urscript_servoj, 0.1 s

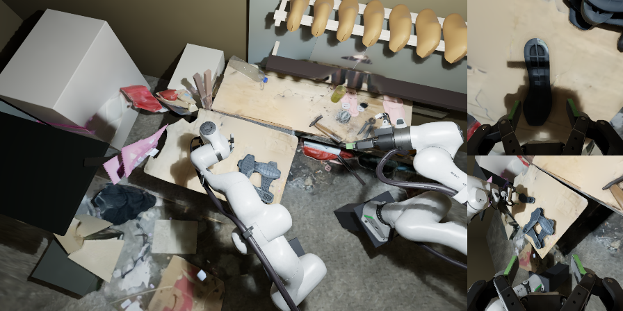R joints 14 -46 -6 -155 40 132 -3, 401 -155 392, 36 60 -72, -1 -77 -64, 86. L joints 15 44 -13 -82 10 124 111, 715 373 90, -2 0 -100, -94 34 2, 74. Camera 380 416 1349, 20 -10 -98, -43 -90 0
servoj([0.2380, -0.7944, -0.1033, -2.6977, 0.7043, 2.3123, -0.0572]) # right
rq_move(0) # right
servoj([0.2682, 0.7602, -0.2245, -1.4379, 0.1827, 2.1596, 1.9436]) # left
rq_move(35) # left

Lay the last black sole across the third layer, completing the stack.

rq_move(1) # right
servoj([0.2469, 0.8354, -0.2134, -1.4457, 0.2099, 2.2599, 1.9105]) # left
rq_move(36) # left
